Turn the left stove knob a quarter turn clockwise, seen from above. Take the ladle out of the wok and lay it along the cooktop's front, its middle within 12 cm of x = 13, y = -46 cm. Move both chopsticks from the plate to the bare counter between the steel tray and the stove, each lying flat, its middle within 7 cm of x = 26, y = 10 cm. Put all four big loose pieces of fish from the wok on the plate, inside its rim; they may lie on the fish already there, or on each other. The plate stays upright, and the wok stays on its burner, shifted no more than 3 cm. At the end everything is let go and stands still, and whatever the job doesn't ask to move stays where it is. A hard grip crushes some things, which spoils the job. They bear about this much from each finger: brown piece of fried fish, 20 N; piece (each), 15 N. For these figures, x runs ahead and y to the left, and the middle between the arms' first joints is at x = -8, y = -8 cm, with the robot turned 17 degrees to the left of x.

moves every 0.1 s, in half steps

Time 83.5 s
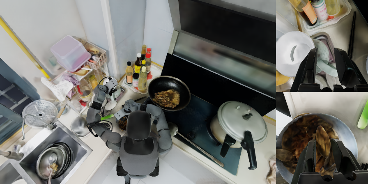C555 R479736348466591476437497578023e535685340 L469701396547567557558526422027e441687331

R500500500500500500514
R500500500500500500512
R500500502500500500507
hold
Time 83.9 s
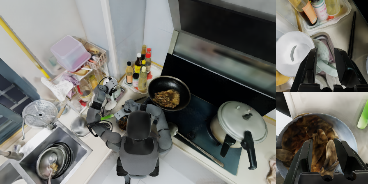C555 R479736348466591476437497578034e535685340 L469701396547567557558526422027e441687331

hold
hold
R505476503498504500500
R510450508496510503500
